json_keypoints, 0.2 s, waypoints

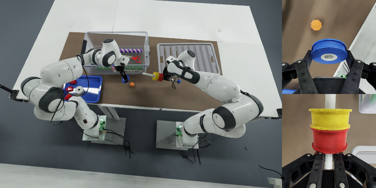R 363 -151 134, -4 39 -92, 99 12 1, 17. L 314 153 165, -24 -25 -94, -82 -47 33, 69. Camera -240 -4 1171, 39 2 -92, 7 -100 1
{"right": {"points": [367.3, -198.6, 244.3, 345.0, -153.4, 133.8, 381.2, -149.0, 134.3]}, "left": {"points": [341.9, 182.9, 277.5, 277.0, 132.5, 179.3, 350.3, 174.5, 150.0]}}

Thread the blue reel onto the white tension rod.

{"right": {"points": [367.2, -198.4, 244.3, 352.8, -152.2, 134.0, 373.1, -149.8, 134.2]}, "left": {"points": [360.4, 153.4, 319.8, 312.4, 82.3, 232.3, 354.1, 98.8, 210.3]}}
